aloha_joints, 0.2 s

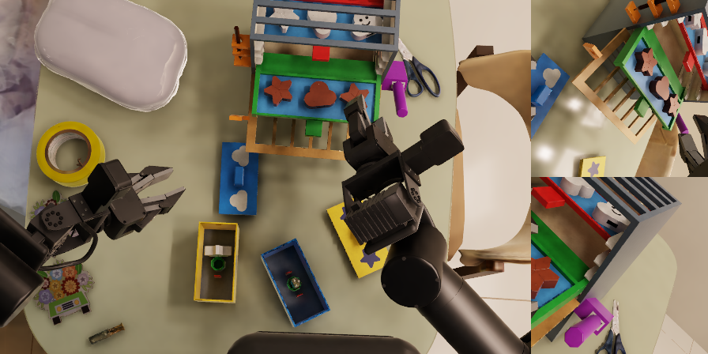R joints -8 -25 41 -114 -76 -9 -61, 490 -98 216, 83 3 -55, -39 -68 -62, 52. L joints 27 64 -3 -127 39 23 -20, 361 208 203, 49 -66 -57, -81 -59 0, 29. Camera 163 45 1168, 22 1 -97, 5 -100 0
[0.463, 1.124, -0.047, -2.219, 0.679, 0.394, -0.354, 0.28, -0.138, -0.433, 0.723, -1.989, -1.326, -0.165, -1.056, 0.49]

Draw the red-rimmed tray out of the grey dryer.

[0.463, 1.124, -0.047, -2.219, 0.679, 0.394, -0.354, 0.28, -0.210, -0.425, 0.794, -1.943, -1.223, -0.088, -1.084, 0.49]
